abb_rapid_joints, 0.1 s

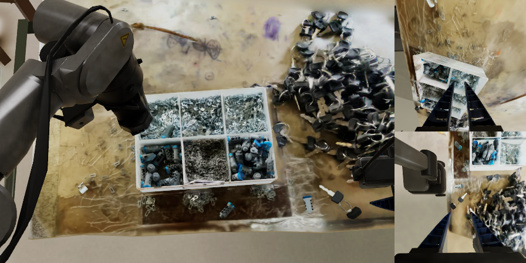R joints -105 -105 90 -111 58 -79 27, 310 -300 125, -1 26 -97, 100 3 0, 49. L joints -111 41 -101 -52 -49 -82 132, 471 95 81, -11 -13 -98, 95 29 -15, 23. Camera 203 11 830, 30 -2 -95, -6 -100 0
T_ROB_R: MoveAbsJ [-105.0,-104.6,89.6,-110.8,57.9,-79.3,26.7], vmax, fine, tool0;
T_ROB_R: g_MoveTo 49.3;
T_ROB_L: MoveAbsJ [-111.1,40.8,-100.6,-52.4,-49.4,-82.1,132.3], vmax, fine, tool0;
T_ROB_L: g_MoveTo 23.0;

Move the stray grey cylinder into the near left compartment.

T_ROB_R: g_MoveTo 50.1;
T_ROB_L: MoveAbsJ [-109.5,39.8,-99.5,-48.0,-48.7,-84.2,138.3], vmax, fine, tool0;
T_ROB_L: g_MoveTo 24.1;
